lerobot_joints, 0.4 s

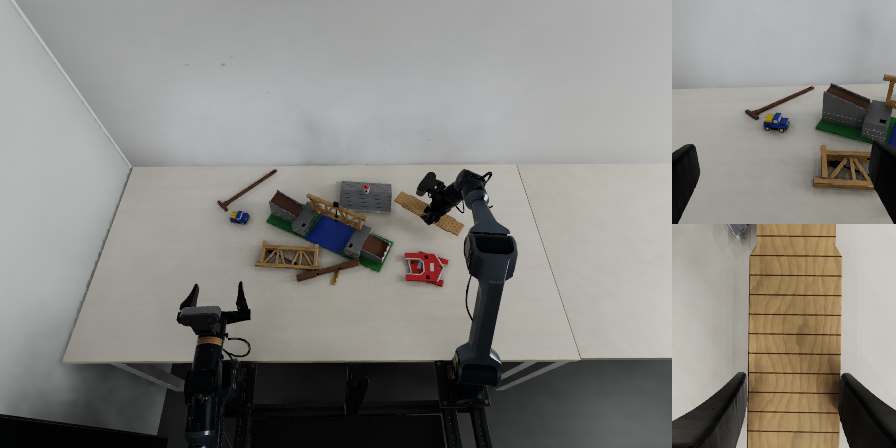R joints -4 132 -104 22 58 -69, 503 -280 63, 24 28 -93, 80 -60 2, 55. L joints 2 1 -2 2 15 0, 183 306 207, 99 6 -14, 6 -100 -6, 100. Camera -170 17 1070, 53 0 -85, -1 -100 -1
{"right_j1.pos": -3.7, "right_j2.pos": 131.6, "right_j3.pos": -103.9, "right_j4.pos": 21.7, "right_j5.pos": 57.8, "right_j6.pos": -68.8, "right_grip.pos": 55, "left_j1.pos": 1.9, "left_j2.pos": 0.7, "left_j3.pos": -1.7, "left_j4.pos": 2.2, "left_j5.pos": 14.9, "left_j6.pos": -0.5, "left_grip.pos": 100}

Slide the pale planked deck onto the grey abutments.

{"right_j1.pos": 8.5, "right_j2.pos": 119.2, "right_j3.pos": -93.0, "right_j4.pos": 13.2, "right_j5.pos": 52.4, "right_j6.pos": -49.2, "right_grip.pos": 14, "left_j1.pos": 1.9, "left_j2.pos": 0.7, "left_j3.pos": -1.7, "left_j4.pos": 2.2, "left_j5.pos": 14.9, "left_j6.pos": -0.5, "left_grip.pos": 100}
